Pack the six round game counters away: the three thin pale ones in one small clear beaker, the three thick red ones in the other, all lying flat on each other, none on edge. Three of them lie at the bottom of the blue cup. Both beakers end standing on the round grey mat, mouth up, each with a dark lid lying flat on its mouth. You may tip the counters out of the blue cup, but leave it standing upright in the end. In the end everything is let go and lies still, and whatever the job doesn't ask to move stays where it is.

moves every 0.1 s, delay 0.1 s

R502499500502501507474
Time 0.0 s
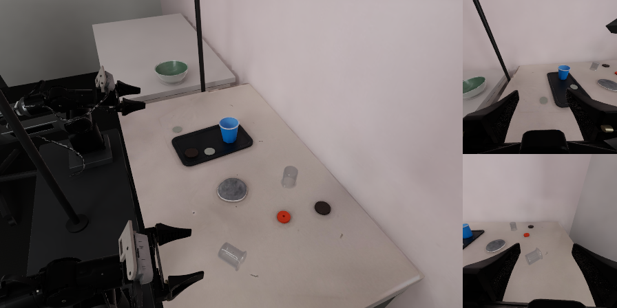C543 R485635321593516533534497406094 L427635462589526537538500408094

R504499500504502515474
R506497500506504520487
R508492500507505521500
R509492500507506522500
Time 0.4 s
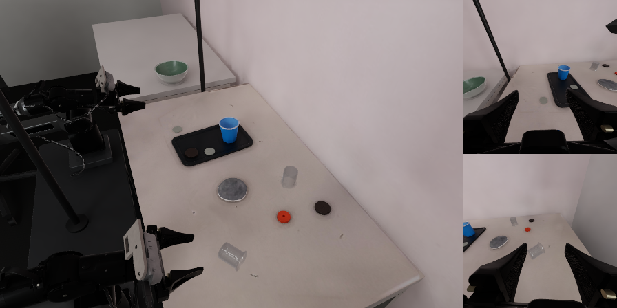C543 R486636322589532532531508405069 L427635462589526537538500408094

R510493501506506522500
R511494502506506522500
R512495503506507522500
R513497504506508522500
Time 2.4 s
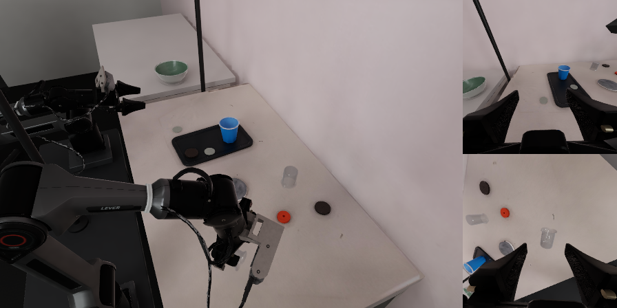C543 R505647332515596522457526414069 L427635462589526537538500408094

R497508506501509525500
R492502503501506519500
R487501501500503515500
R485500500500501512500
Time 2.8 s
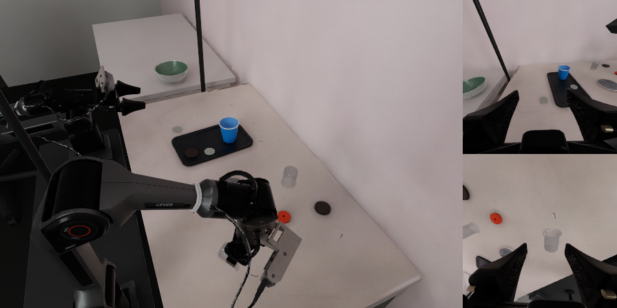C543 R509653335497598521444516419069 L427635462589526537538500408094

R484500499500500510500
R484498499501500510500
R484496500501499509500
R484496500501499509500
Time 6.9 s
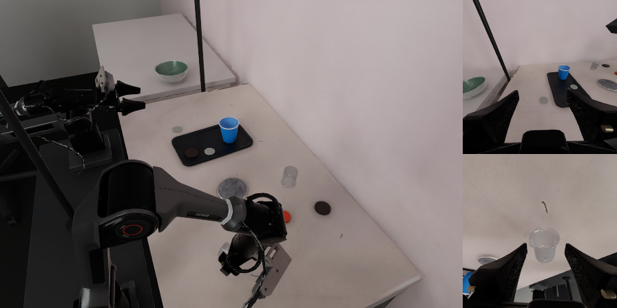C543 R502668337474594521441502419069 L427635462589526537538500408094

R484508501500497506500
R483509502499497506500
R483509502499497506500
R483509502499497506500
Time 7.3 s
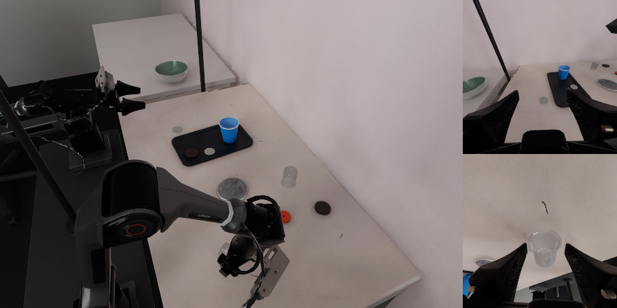C543 R501670337474594521441502419069 L427635462589526537538500408094

R484506501500498506500
R485504500500498506500
R485502500500498506500
R485501499499498506500
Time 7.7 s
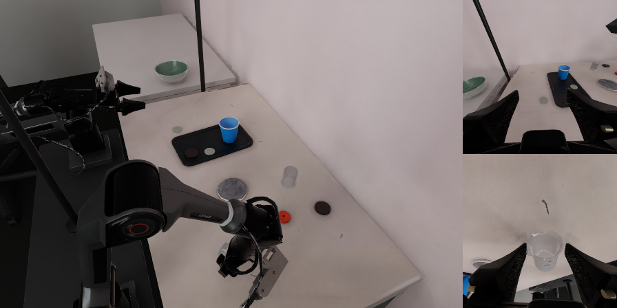C543 R501672338474594521441502419069 L427635462589526537538500408094

R485501499499497506462
R486501499499498506462
R486501499500498506477
R485501499500498506487
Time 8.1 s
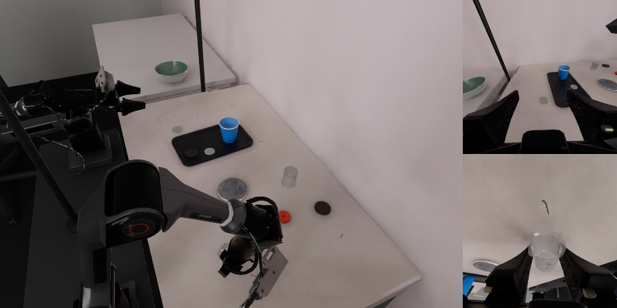C543 R501672338474594521441502419044 L427635462589526537538500408094

R485501499499497506487
R486501499499498506487
R486501499499498506490
R485501499499498506490
R485501499499498506490
R486501499499498506490
R486501499499498506490
R486501499499498506490
R485501499499498506490
R486501499499498506490
R486501499499498506490
R486501499499498506490
R486501499499498506490
R486501499500498506490
R488501499500498505490
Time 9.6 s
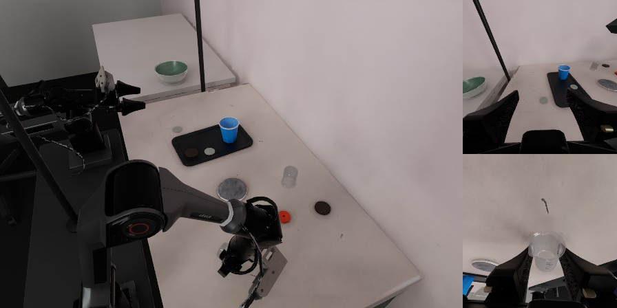C543 R500672338473594521441501419044 L427635462589526537538500408094

R492500499500498503490
R492500499500499503490
R492501499500499503490
R493501499500499503490
R492500499500499503490
R492500499500499503490
R492501499500499503490
R493501499500499503490
R493500499500499503490
R493500499500499503490
R492501499500499503490
R493500499500499503490
R496483500500499499490
R499466500500499494490
R507465501500496487490
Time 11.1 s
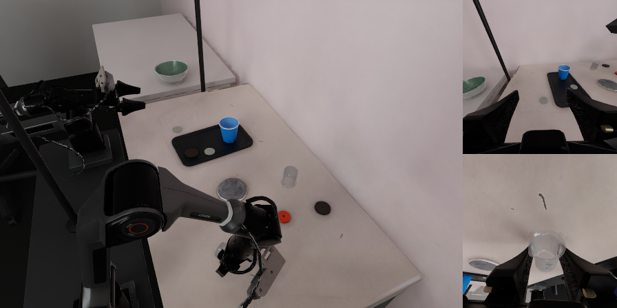C543 R498669338473594521442502418044 L427635462589526537538500408094

R516473502500494481490
R522484502500492478490
R526490503500490475490
R527492505499489475490
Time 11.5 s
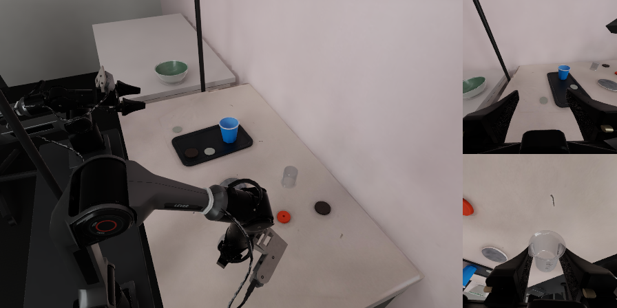C543 R502663339487597520448511415044 L427635462589526537538500408094

R529492506499488474490
R530491508500487474490
R531491509500487473490
R533490512500486473490
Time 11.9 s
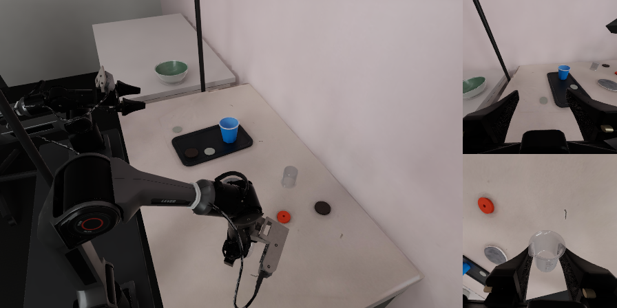C543 R507662341505598519463519409044 L427635462589526537538500408094

R534489513500485472490
R534487516500485472490
R533485518500484472490
R533482521501484472490
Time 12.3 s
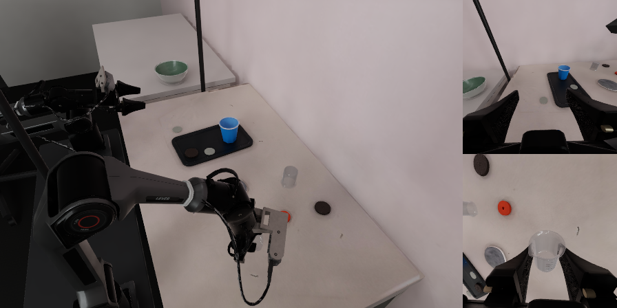C543 R513663344523595520482524405044 L427635462589526537538500408094

R532480523501484472490
R531478525502483472490
R530477527502483472490
R528477530503482472490
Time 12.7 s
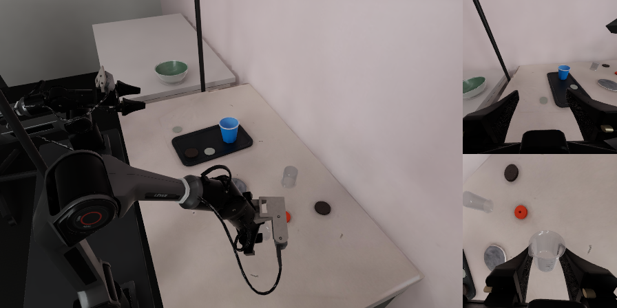C543 R519662351538589525505525403044 L427635462589526537538500408094

R527477532504482473490
R524477534504482473490
R522476536504482473490
R519475538506482474490
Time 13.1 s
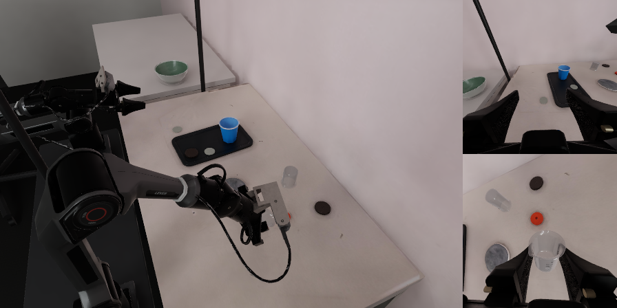C543 R522661357548582532525522406044 L427635462589526537538500408094

R517474541507481474490
R513473543508481474490
R510472544508480474490
R506470545509480475490
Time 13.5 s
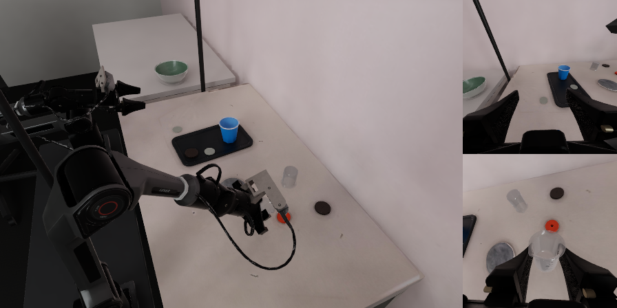C543 R523661368554572543548516414044 L427635462589526537538500408094

R504468546511480475490
R499467548512479476490
R495467549512479476490
R490466549514478476490
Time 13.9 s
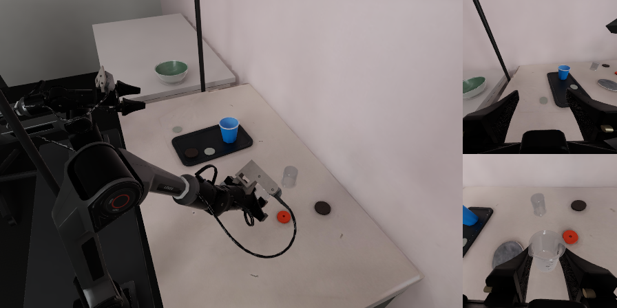C543 R521660377554564554564511424044 L427635462589526537538500408094

R487465548515478476490
R492465538514483480490
R491465535514485482490
R490466532515486484490
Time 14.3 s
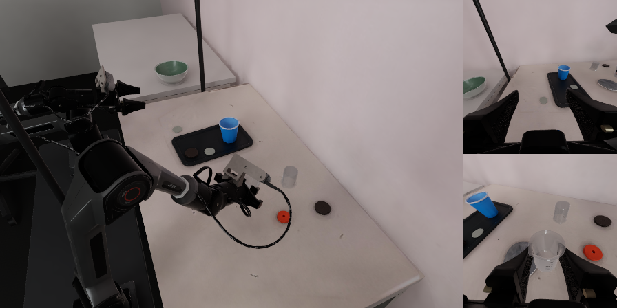C543 R516659386550555567578505438044 L427635462589526537538500408094

R489466532515486484490
R491466529515488485490
R495469525514491487490
R498472521514493489490
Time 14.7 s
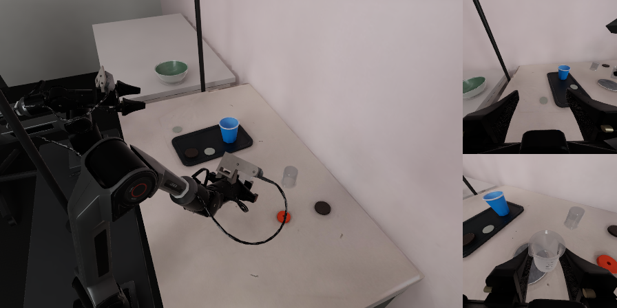C543 R512660392546550573584502446044 L427635462589526537538500408094

R500474519514494489490
R501474518514495490490
R501473518514495490490
R501473517514495490490
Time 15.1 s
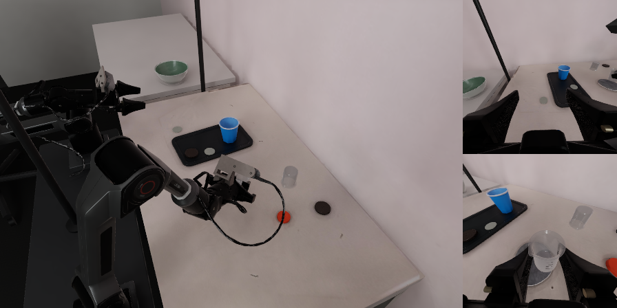C543 R510663393543549576587500450044 L427635462589526537538500408094

R502472517514496490490
R503469516514496490490
R504466516514497491490
R505464515514498491490
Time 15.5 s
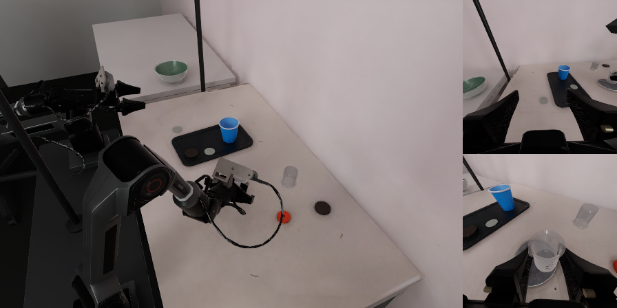C543 R510664394542548577588500452044 L427635462589526537538500408094

R505465514513498491490
R505465514513498491490
R505465514513498492490
R505465514514498492490
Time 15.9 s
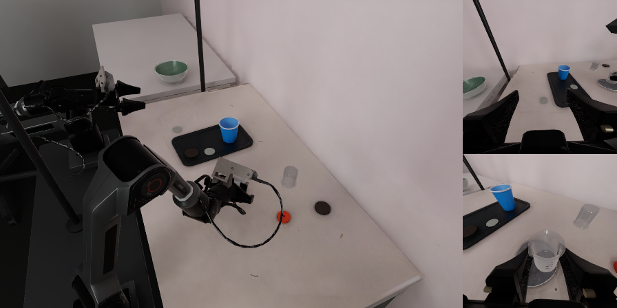C543 R509664394542548577588499452044 L427635462589526537538500408094

R506465514514498492490
R506464514514498492490
R506465514514498492490
R506465514514498492490
R506464514514498492490
R506464514514498492490
R506464514514499492490
R506464514513498492490
R506464514514498492490
R506465514514498492490
R506464514513498492490
R506464514514498492490
R506465513514499492490
R506464514514498492490
R506464514514498492490
R506464514513498492490
R506464514513498492490
R506464514514498492490
R508463518517498489490
R510462522521498487490
R511462525524498485490
R511461526526498484490
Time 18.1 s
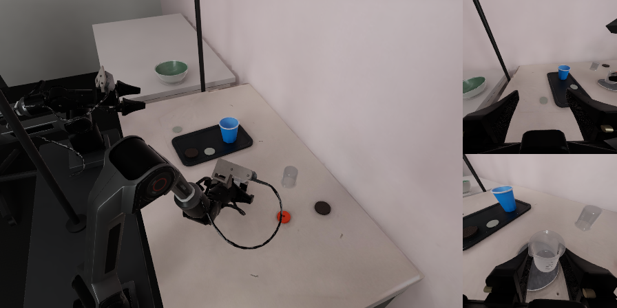C543 R510665396543544579588499453044 L427635462589526537538500408094

R511463522523498485490
R510466518519498487490
R508469515516499489490
R507471512514499490490
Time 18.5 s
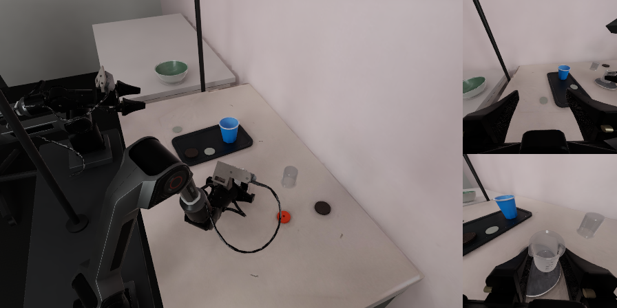C543 R511665399544533583588499453044 L427635462589526537538500408094

R507472511513499491490
R506475509512499492490
R505478508511499492490
R504481507510499493490
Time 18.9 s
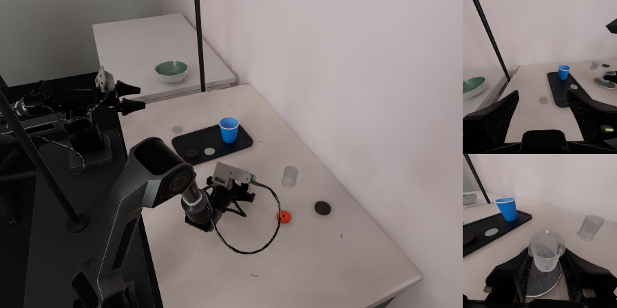C543 R511665400545529584588498453044 L427635462589526537538500408094

R504483506510499493490
R504483506509499494490
R504482505508500494490
R504483505507500495490
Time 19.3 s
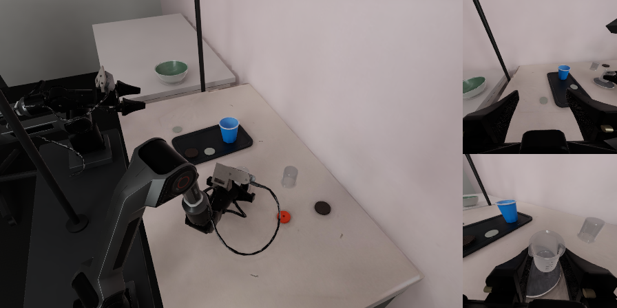C543 R511665401545526585589498454044 L427635462589526537538500408094

R504483505507500495490
R504483505507499495490
R504483505507499495490
R504483505507499495490
R504483504507500495490
R505473507510499493519
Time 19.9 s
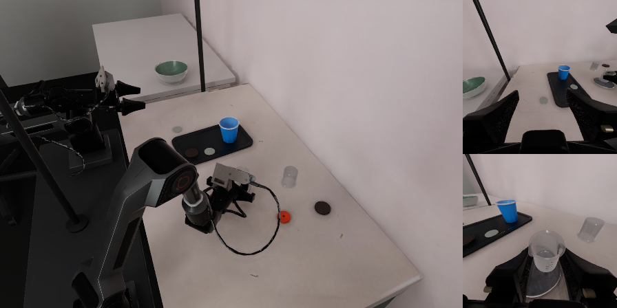C543 R511665401545526585589498454044 L427635462589526537538500408094

R506464509513499491519
R505464509513499491513
R506458509515499490500
R506458509515499490500
